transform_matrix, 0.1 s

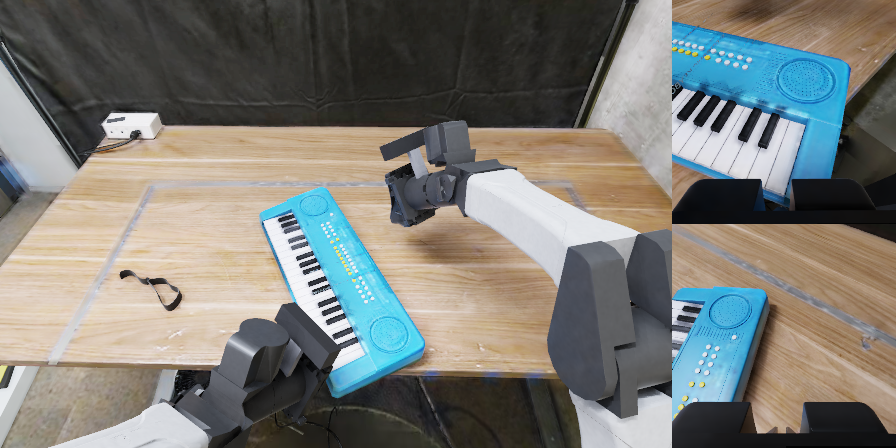R 552 -81 93, 59 45 -67, 59 -81 -2, 7. L 263 61 17, 54 -58 -61, -72 -69 1, 0. Camera 29 25 621, 69 2 -72, 1 -100 -1
right matrix: 0.548 0.588 0.595 0.552 0.379 -0.808 0.450 -0.081 0.746 -0.021 -0.666 0.093; gripper: 0.007
left matrix: 0.426 -0.724 0.543 0.263 -0.432 -0.690 -0.581 0.061 0.795 0.013 -0.607 0.017; gripper: 0.000

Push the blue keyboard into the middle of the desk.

right matrix: 0.589 0.504 0.632 0.526 0.328 -0.863 0.383 -0.112 0.738 -0.018 -0.674 0.115; gripper: 0.049
left matrix: 0.406 -0.706 0.581 0.277 -0.399 -0.709 -0.582 0.040 0.822 0.004 -0.569 0.026
